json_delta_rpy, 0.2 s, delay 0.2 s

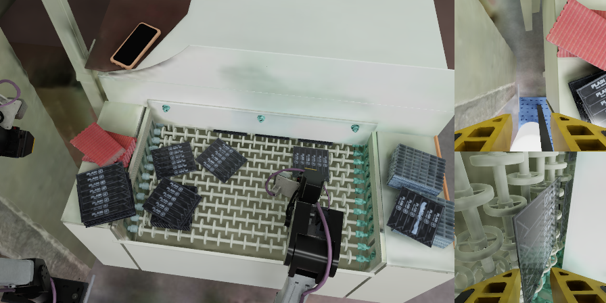R 431 -359 155, 84 -11 -54, 54 0 84, 22. L 273 361 418, 44 1 -90, 0 -100 -1, 29. Camera -147 -201 1213, 51 8 -86, 15 -99 0

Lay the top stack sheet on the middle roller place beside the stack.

{"right": {"position": {"x": -16.2, "y": 25.9, "z": 18.3}, "rotation": {"roll": -0.7, "pitch": 3.1, "yaw": 6.3}, "grip": 0.67}}
